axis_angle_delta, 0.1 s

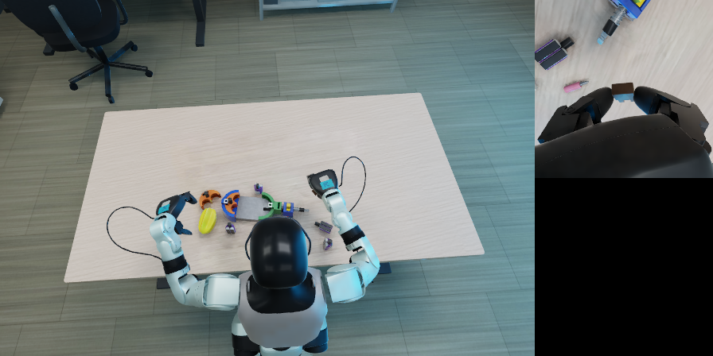R 347 -147 142, 19 1 -98, 85 49 17, 21, tips -11 68 125, -10 96 123, -47 42 56. L 261 270 174, -4 -49 -87, 100 -8 0, 90, tips 18 27 125, 20 132 131, 46 40 54. Camera -112 27 1105, 47 -1 -88, -5 -100 -2

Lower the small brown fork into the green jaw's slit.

right position: 0.0 2.0 1.0; rotation: 0.84 0.19 -0.50 12.0; gripper: 0.0; thumb: 0.0 0.0 0.0; index: 0.0 0.0 0.0; middle: 0.0 0.0 0.0
left position: 0.0 0.0 0.0; rotation: -0.13 -0.91 0.40 0.1; gripper: 9.4; thumb: 0.0 0.1 0.0; index: 0.0 -0.1 0.0
